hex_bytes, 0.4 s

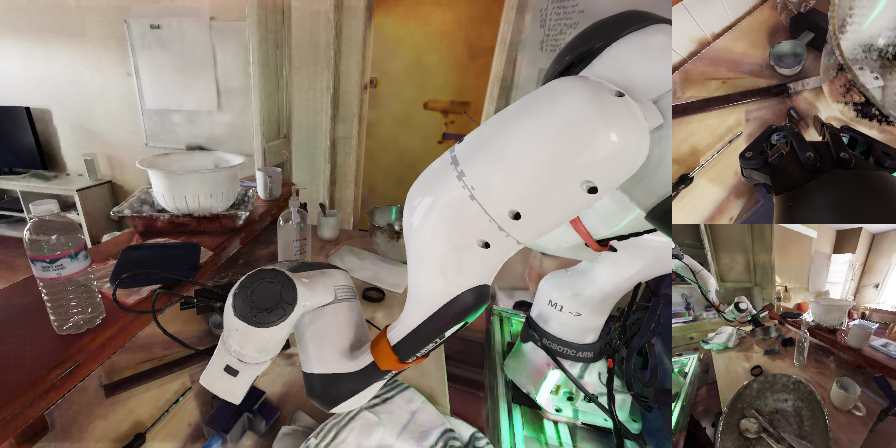R -150 490 478, -24 82 53, 91 0 41, 43. Camera 505, 2 38 93, 100 -4 0

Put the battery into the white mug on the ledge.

81D7F8814800800800A1A
